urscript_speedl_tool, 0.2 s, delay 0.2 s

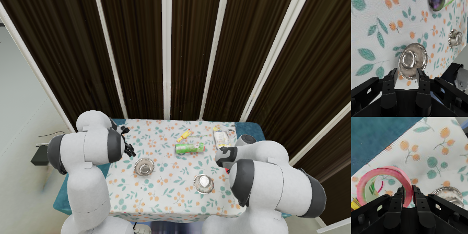R 367 1008 507, 0 100 0, -66 0 -75, 15. L -251 992 605, 54 80 -26, 71 -59 -37, 38. Camera 1113, 2 73 69, 100 -3 0

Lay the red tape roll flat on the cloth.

speedl(in_tool([-0.003, -0.002, -0.029, 0.00, 0.00, 0.00]), a=5) # right
rq_move(254) # right
speedl(in_tool([0.002, 0.023, -0.050, 0.00, 0.00, 0.00]), a=5) # left
rq_move(140) # left
